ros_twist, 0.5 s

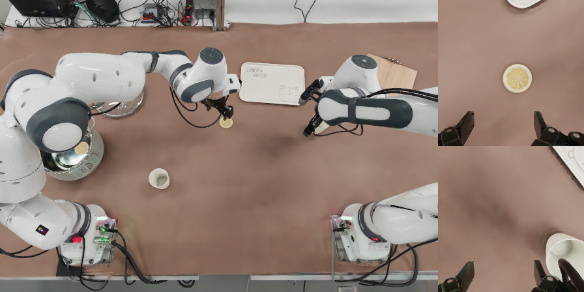R 344 -346 143, -12 11 -99, 75 -64 -16, 74. L 426 21 107, -1 -3 -100, -54 -84 3, 74. Camera -83 8 1068, 36 1 -93, 0 -100 -1

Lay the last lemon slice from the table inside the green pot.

right_twist: {linear: {x: 0.000, y: 0.000, z: 0.000}, angular: {x: 0.00, y: 0.00, z: 0.00}}
right_gripper: {position: 0.074}
left_twist: {linear: {x: 0.007, y: -0.030, z: -0.014}, angular: {x: 0.01, y: -0.01, z: 0.01}}
left_gripper: {position: 0.074}
